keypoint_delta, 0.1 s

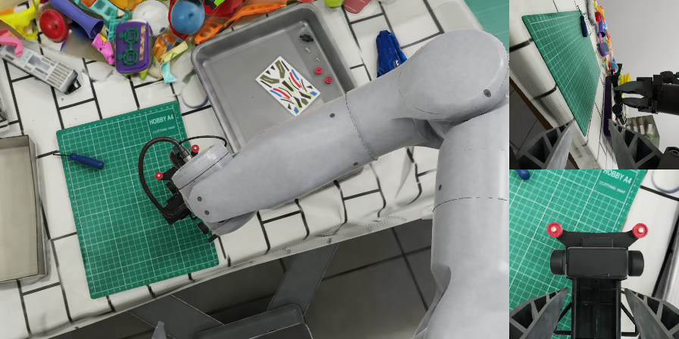R -90 1033 212, -17 96 21, 78 0 62, 52. L -141 1040 -9, 4 24 97, 26 -94 23, 32. Camera 1105, 0 97 23, 100 0 0

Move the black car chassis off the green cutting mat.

R520499506535500528471500475 L500500500499504499501496501
